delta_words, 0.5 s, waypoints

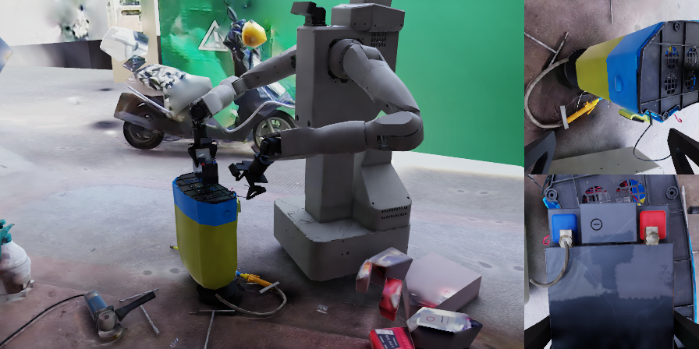R -236 609 1800, 14 95 -26, -93 4 -36, 66. L -68 626 1571, -48 83 28, -40 -50 77, 90. Camera 1176, 0 34 94, 100 0 0

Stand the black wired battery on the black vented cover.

R left 5 up 26 near 12 tipnear 2 tipleft 1 close 41 L close 1
